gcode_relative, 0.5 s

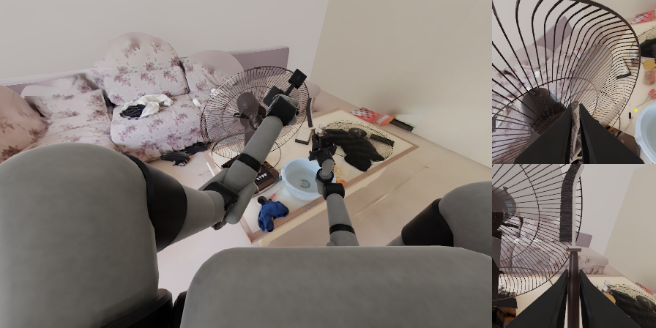R 651 -232 379, 96 13 23, 6 -96 26, 13. L 701 -70 525, 94 -19 -29, -32 -81 -49, 8. Base. Camera 63 62 805, 71 1 -70, 0 -100 -1

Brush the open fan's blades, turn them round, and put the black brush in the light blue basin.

T1 G91 G1 X-8.9 Y-40.2 Z-24.3 A1.6 B8.1 C-1.2 S0.0
T2 G91 G1 X-11.9 Y33.6 Z15.4 A-14.5 B-4.0 C-2.2 S0.0
